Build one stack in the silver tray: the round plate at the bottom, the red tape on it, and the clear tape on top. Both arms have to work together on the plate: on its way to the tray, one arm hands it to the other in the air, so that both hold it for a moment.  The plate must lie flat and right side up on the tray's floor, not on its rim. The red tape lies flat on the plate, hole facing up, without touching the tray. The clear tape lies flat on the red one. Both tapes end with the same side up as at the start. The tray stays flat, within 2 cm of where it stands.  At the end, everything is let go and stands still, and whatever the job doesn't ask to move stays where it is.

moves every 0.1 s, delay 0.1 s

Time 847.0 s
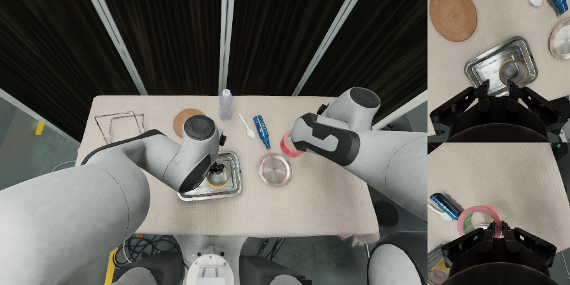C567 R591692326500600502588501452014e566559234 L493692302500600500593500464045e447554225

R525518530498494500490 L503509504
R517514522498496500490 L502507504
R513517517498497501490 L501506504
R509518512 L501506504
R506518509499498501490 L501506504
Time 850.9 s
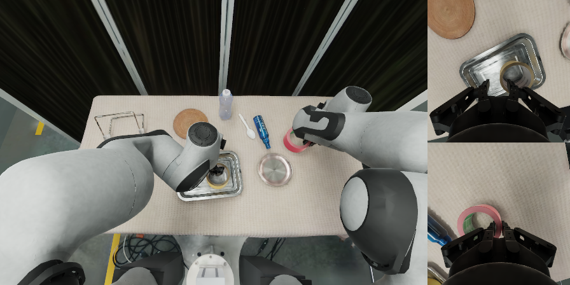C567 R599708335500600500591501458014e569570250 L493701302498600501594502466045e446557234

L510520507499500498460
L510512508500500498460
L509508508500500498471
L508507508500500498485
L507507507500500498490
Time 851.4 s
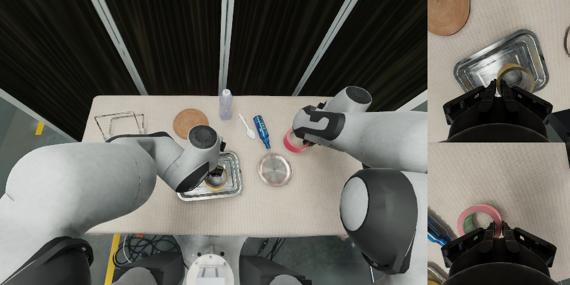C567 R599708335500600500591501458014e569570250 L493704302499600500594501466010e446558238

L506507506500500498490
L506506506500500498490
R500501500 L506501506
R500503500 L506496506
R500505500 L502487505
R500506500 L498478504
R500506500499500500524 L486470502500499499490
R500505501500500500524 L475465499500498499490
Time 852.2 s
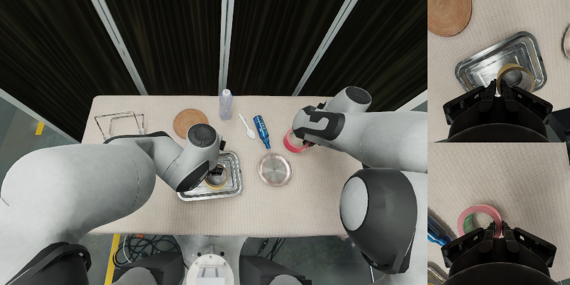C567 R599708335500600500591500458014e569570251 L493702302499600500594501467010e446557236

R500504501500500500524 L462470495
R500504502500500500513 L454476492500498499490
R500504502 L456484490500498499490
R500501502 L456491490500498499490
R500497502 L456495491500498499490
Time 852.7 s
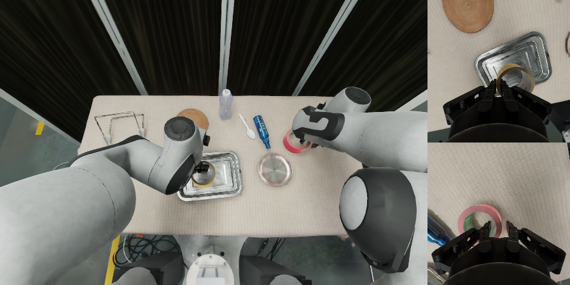C567 R599708334499600500591500458038e569570251 L480693301499600500596501471010e445553223

R500493502 L455497492500497499490
R500486500 L453498493500497498490
R499479498500499501500 L453497493501497498490
R498473496 L453497494501497497490
R495468490501498504488 L453497494502497498490
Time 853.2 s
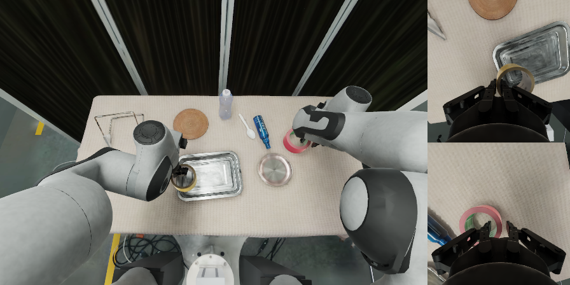C567 R599707335499600500591501458038e569569250 L462693298498600498597502476010e444551216

R493466485501497506488 L453497495502498498490
R492466479502496507490 L454497495502498498490
R489470472502495510500 L454497496502498497490
R486474467503494511500 L454497496503497497490
R483478464503493513500 L454497496503497497490
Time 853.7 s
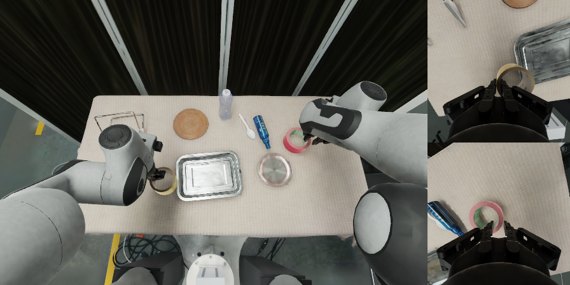C567 R596697332491600503592510461026e570564242 L442693294498600497598502481010e442551211

R482483461504492514500 L453498496503497498490
R480487459504492515500 L453498496503497498490
R480490458504492515500 L453498497503498498490
R480494457505491515500 L452499497503498498490
R479496457505491515500 L451500497503498499490
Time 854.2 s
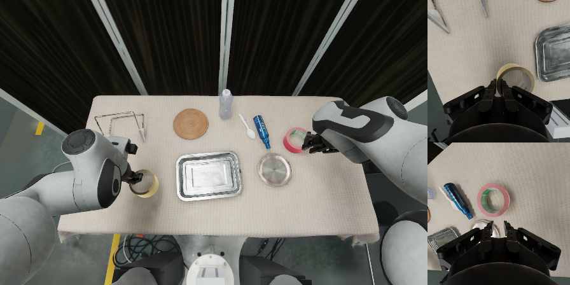C567 R590695320472596507591529471026e572559234 L424692291500600498599500487010e439550209

R480497460505492514500 L453501498
R481503462504492513500 L454506498502499500490
R482508465504493512500 L456511498
R485507473503494509500 L466512500
R488511479502495507500 L474519502501501500490
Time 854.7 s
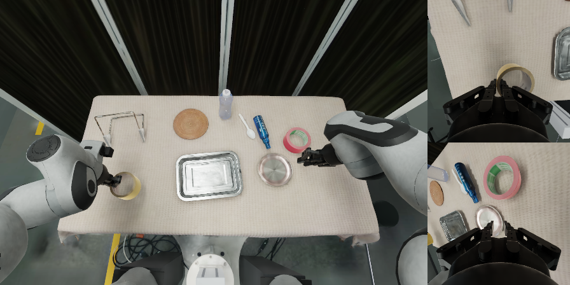C567 R585698310457590508588543480026e573558231 L410692288500600499600500492010e437550209

R490514484502496506500 L480524504
R491516488502497505500 L483526505
R494514491501498504500 L486523505
R497515493500498503500 L489522505
R498514496 L490520506
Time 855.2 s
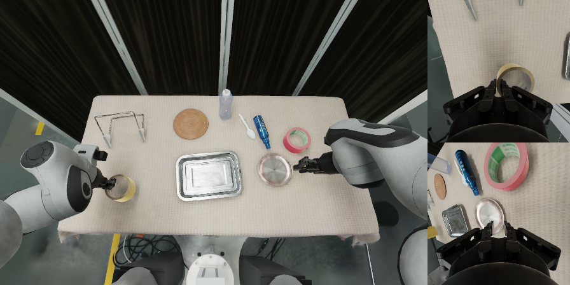C567 R582702305452587509586549484026e574559232 L405697287500600499600500493010e434551214

R499513498 L491518508
R499513500 L491518508
R500512501 L491517507
R501511502 L491517507
R501511503 L491517507
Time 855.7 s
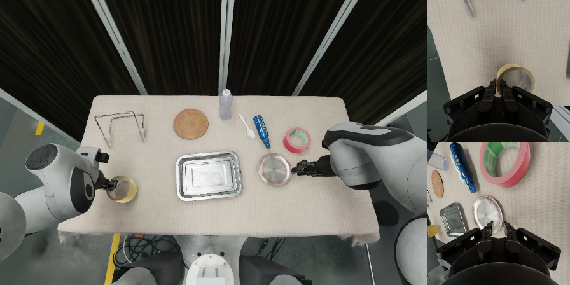C567 R581707303451587508585550484026e575560235 L405701287500600499600500493010e432552218

R501509503 L491516508
R501507503 L491514508
R501505503 L491511508
R501503503 L491509508
R501502503 L491508508
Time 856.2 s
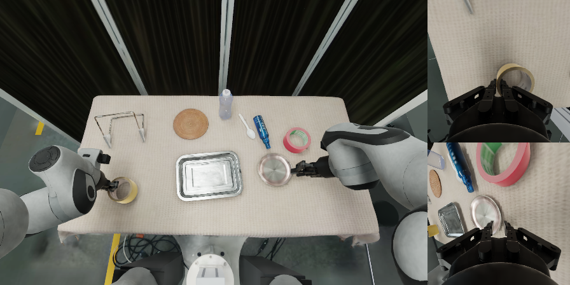C567 R581708303451587508585550484026e576561236 L405703287500600499600500493010e430552220

R501502503 L492508508
R501502502 L495507506
L498505504
L500502502
hold
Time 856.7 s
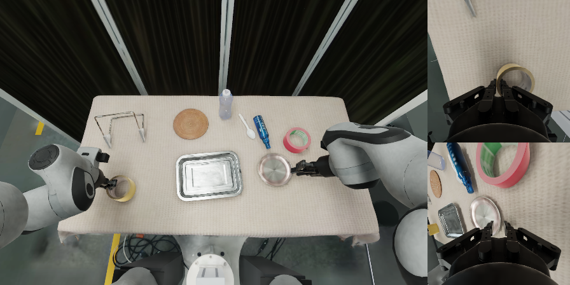C567 R582709304450586509585550485026e576562237 L402705289500600500600500491010e428553224

L502500498
L502500498
L502500498
L502500498
L502500498
L502500498
L502500498
L502500498
R499502500 L502500498
R499504501 L502500498
R498507502 L502500498
R498510503 L502500498
R498510502 L502500498
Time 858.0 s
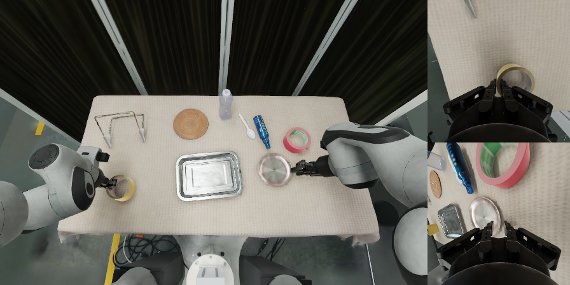C567 R582709304450586509585550485026e577562237 L402705289500600500600500491010e428553224

R499508502 L502500498
R499506502 L502500498
R500504502 L502500498
R500503502 L502500498
R500502501 L502500498
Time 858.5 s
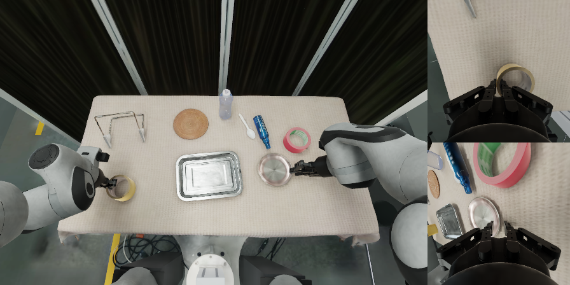C567 R581711305450586509585550485026e577563239 L402705289500600500600500491010e428553224

R500502501 L502500498
R499502500 L502500498
L502500498
L502500498
L502500498
L502500498
L502500498
R497499501 L502501498
R495499501 L502502498
R493499501 L502502498500499500528
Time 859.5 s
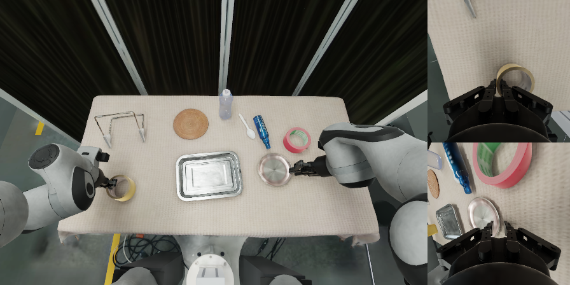C567 R581712305450586509585550485026e577563239 L402705289500600500600500491010e428553224

R491499501 L502502498500499500528
R491500500 L502503498500499500528
R492500500 L499501501501499500518
R495502498 L496493506502499501507
R497503497 L495487508
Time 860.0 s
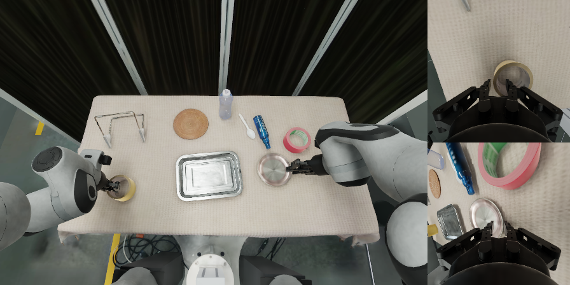C567 R578711306450586509585551486026e576563240 L404706287501600499599499490038e429553223

R498504497 L497475507501498500500
R499505496 L499463507
R499504497499501500492 L508452508501498497506
R498505497499501500492 L517445510501498494506
R498505497499500500493 L518453509501499494505
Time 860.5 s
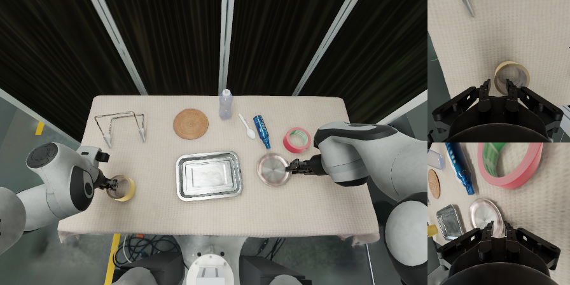C567 R578712306450586509585550485018e576563240 L405699288502600498600498491044e431552218

R498505497499500500493 L527458509501500491500
R498505497499500500493 L534464509501500488500
R498505497499500500494 L535470509500500487500
R498504498500500500488 L540475512500500486500
R498504498500500500488 L543479514500500484500
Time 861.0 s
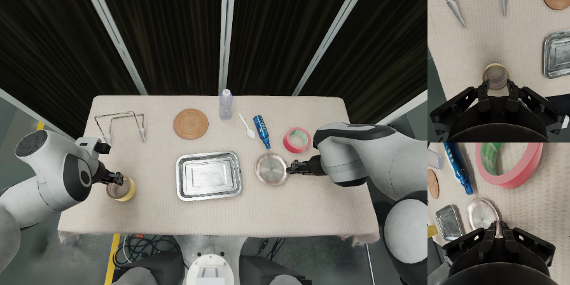C567 R577713306450586509585550485011e576564240 L414689290511599498599489492044e436550208

R498504498500500500490 L548482515500500483500
R499504497499500499491 L536485512501501486500
R500504497499500499491 L537485513501501486500
R500504497499500499491 L540486514500501485500
R500504497 L546485516500500482500
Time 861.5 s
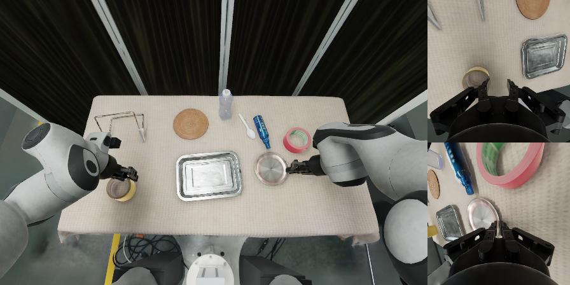C567 R577713306450586509585551485009e576564241 L429686293525597496596475492044e437550207

R500504497 L536487515500500486500
R500504497 L538489516500501485500
R500504497 L541490517500501484500
R500504497 L548490519500501481500
R500504497 L537492518500501485500
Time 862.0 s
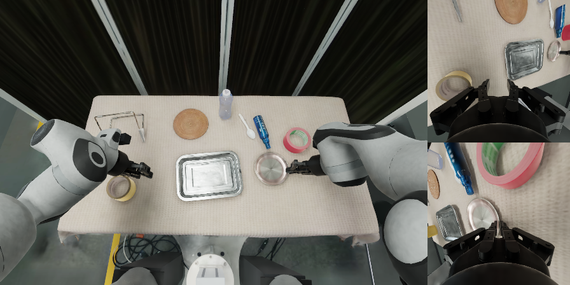C567 R577713306450586509585551485009e576564241 L443683295540592496591460493044e437550208

R500502497499500501491 L538492519500501485500
R500499497 L541491520500500484500
R500497497500500503491 L549489521500500481500
R500497497500500503491 L539491519500501485500
R500492497500500505491 L541491519500501485500
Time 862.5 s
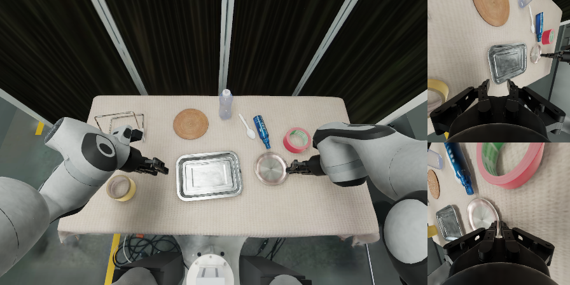C567 R577713306450586509585551485009e576564240 L459682297555584494583445494044e437551213

R499486497500500508491 L544490520500501484500
R500481497501500509491 L551489522501501481500
R501482499502500508491 L541490520501501485500
R502474501503500509492 L542490520501501485500
R502467503503500512492 L545489521501501484500
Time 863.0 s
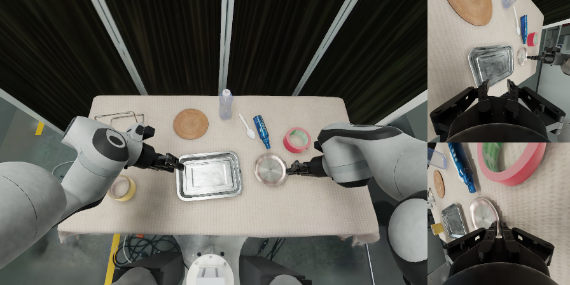C567 R576712305445583509582556485008e578564240 L471681300565576493575435495044e437551218

R501460503504500514492 L552488522501501481500
R503463503504500511493 L542489520501501485500
R502458502504500511493 L543490521501501484500
R498453501504500513494 L546489522501500483500
R496452500504500513494 L546488522502500483500
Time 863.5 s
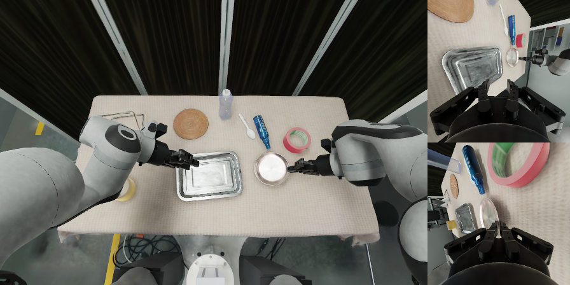C567 R576705306435575510574566486006e580563238 L484679302575565491565424497044e438553225

R490446499504499515494 L547488522502500483500
R484443498505499516495 L547488522502500483500
R486452498504499512496 L535489520502500486500
R479455498504498511496 L528490519502500489500
R472457497503498510496 L522490519503500490500
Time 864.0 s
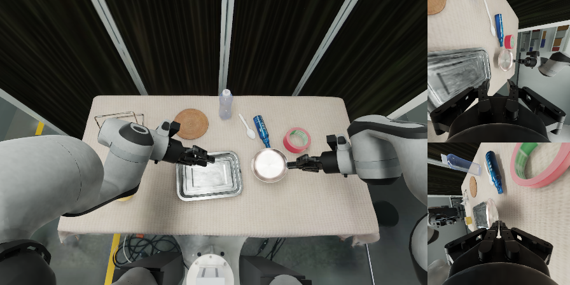C567 R571694306423563511562577489005e580561234 L497678305584554491554416498044e439555231

R473461496503498509496 L518488517503500491500
R469464494502497508496 L515488516503500492500
R469466492502497506496 L512489515503500493500
R469468491502497506496 L511489514504499494500
R475471491501498504496 L510489514504499494500
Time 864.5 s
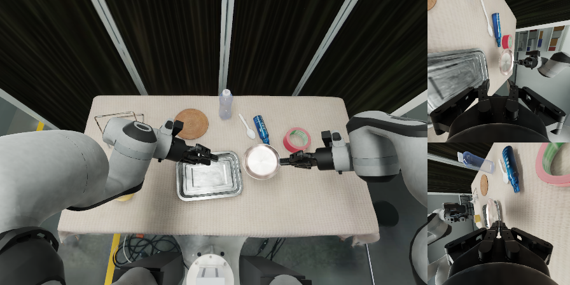C567 R560686307417555510555583492005e578560232 L500678306585551490551414499044e440556234

R478473491501498504496 L510489513504499494500
R482474492501499504496 L508491511503500495500
R484475492501499504496 L505495508502500497500
R486476492501499503496 L502498505
R488476492
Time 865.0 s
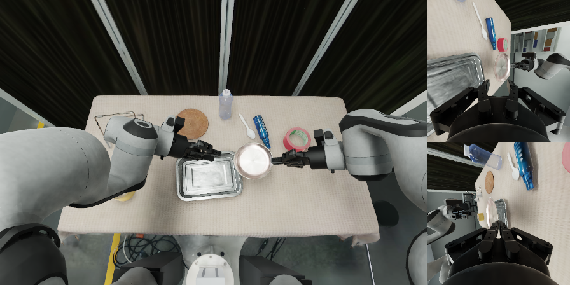C567 R554684307415553508552585494005e576559231 L503675309588548492547412496044e440556235

R490477492
R490477492 L498500499
R490477492501499503496 L498499499
R490477492 L498499499
R492478493 L499499498
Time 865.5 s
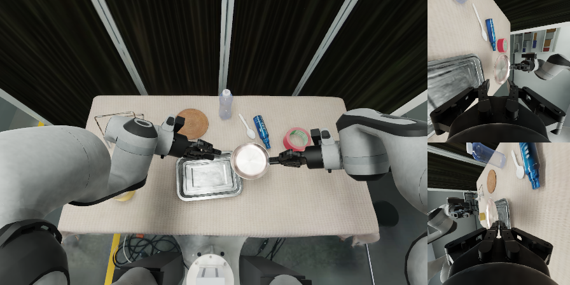C567 R551683307415552508551586495005e575558231 L503676310588547492547412496044e440557236

R494480493 L499499498
R496480493 L500499498
R497480493 L500499498
R497480493 L499499498
R497480493 L499499498
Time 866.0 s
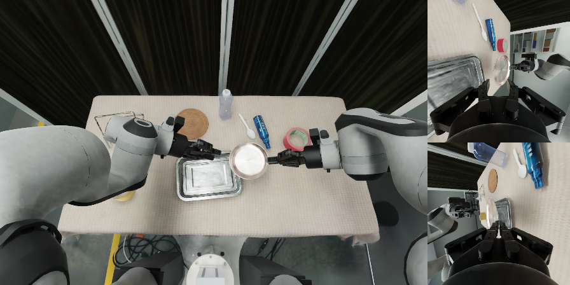C567 R550682307414551507550586495005e574558230 L503676310588547492547412496044e440557236

R498482493 L499499498
R500486495 L499499498
R502491497 L499499498
R503496499 L499499498
R502500501 L499499498
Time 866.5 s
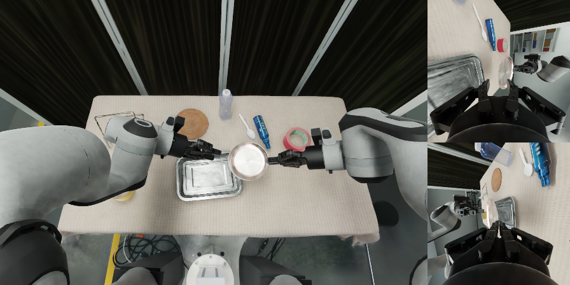C567 R549676305414550508550587497005e573556226 L503676310588547492547412496044e440557236

R501503501 L499499498
R500504502
R500504502
R500504502
R500504502
R500504502
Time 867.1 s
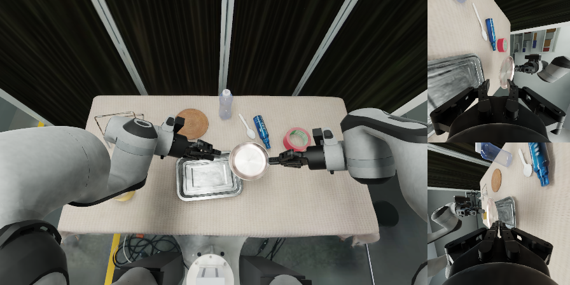C567 R549676305414550508550587496005e573556225 L503676309588547492547412496044e440557235

R500503502
R501502502
R501501503
R501500503
R501500502
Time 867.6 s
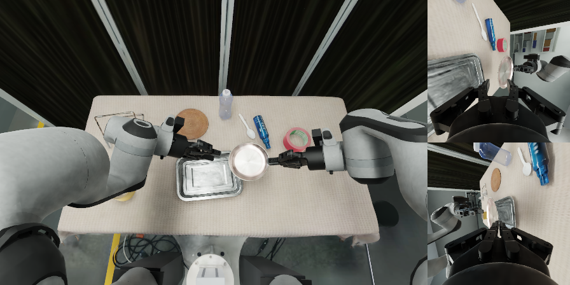C567 R549677305414550508549587495005e573556226 L503675309588547492547412496044e440556235

R500500501
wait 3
L510509500499500495500
L518515499499500491500
L519516500499500490500
L523520501499500490500
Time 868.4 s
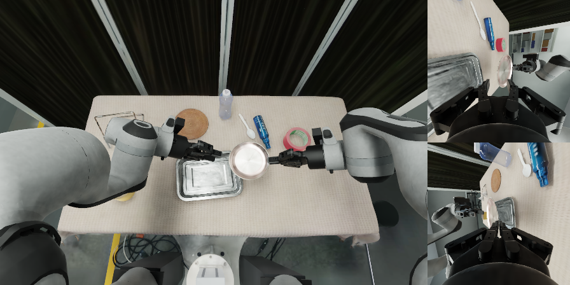C567 R549677305414550508549587495005e573556227 L504675308589544492544410496044e440557236

L524520503499500490500
L523517505499500491500
L523514507500500493500
L521511509500500495500
L520509510501500496500
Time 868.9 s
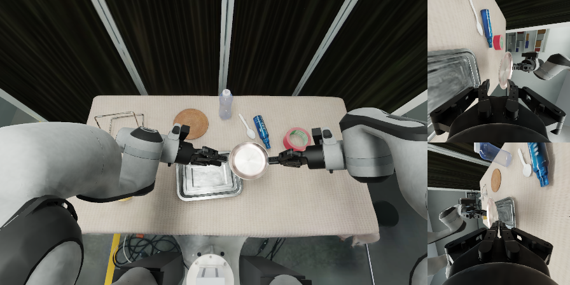C567 R549677305414550508549587495005e573556227 L509680306592537491537407498044e440560242

L520508509501500497500
L519508509
L519509508
L518510508
L515510509501500498490
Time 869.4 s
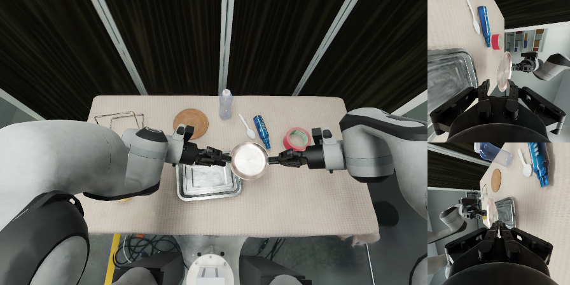C567 R549677305414550508549587496005e573556227 L513681306593535491535406498044e441561244

L513510510501500499490
L511510510501499499460
L510510510501499499466
L510510509501499499467
L510509509501499499481
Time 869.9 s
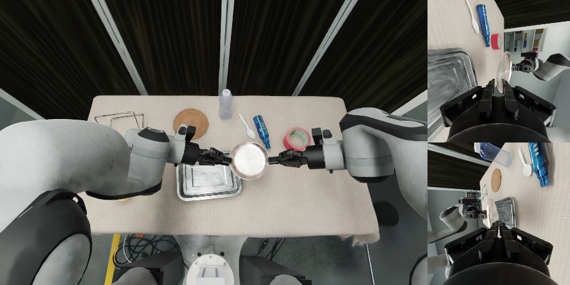C567 R549677305414550508549587496005e573556227 L514681306593535491535406498012e441561245

L510507508501500499495
L509505506501501499495
R497499498 L507504504
R496498498 L505502502
R494498498 L504500501
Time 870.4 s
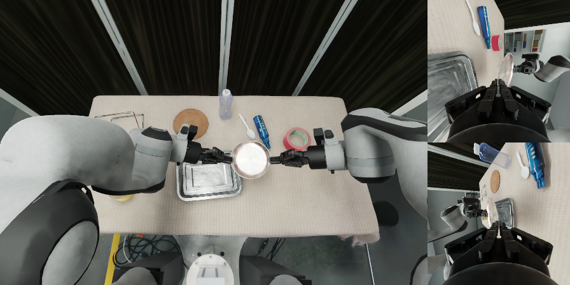C567 R551678306414551509550586496005e573556227 L516684308594534491534406497005e442563248

R494498498 L503499500
R494498498 L503498499
R494498498 L503498499
R494498498 L503498499
R494498498 L503498499
R494498498 L503498499
R494498498 L503498499
R494498498 L503498499
R494498498 L503498499
R494498498 L503498499
R494498498 L503498499
R494498498 L503498499
R494498498498500501526 L503498499
R494497498498500501526 L503498499
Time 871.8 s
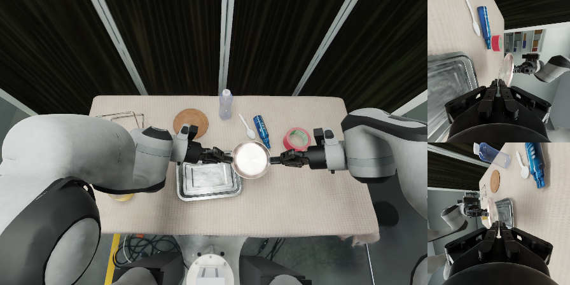C567 R551678305414551509551586496005e573556227 L516684308594534491534406497005e442564249

R495497498498500501525 L503498499
R499499500499500500512 L501498499
R508497502 L497499499
R513495502 L496500499
R523492504500501497500 L496500499
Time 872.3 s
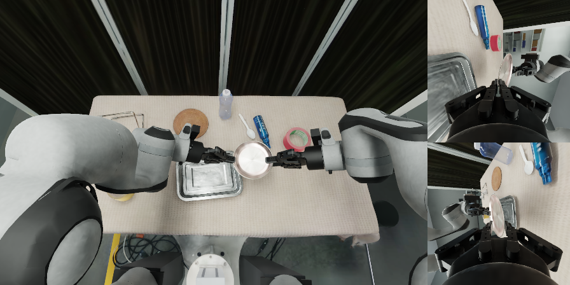C567 R548677304413549506549587495030e573556227 L518683308594533491533406496005e442564249

R532489506500501495500 L496500499
R544487512500502490514 L482502497500498505496
R551486517501502487514 L468504494500497509496
R551488522501502483512 L455504491500497512496
R549493524501503481500 L447500486500497513496
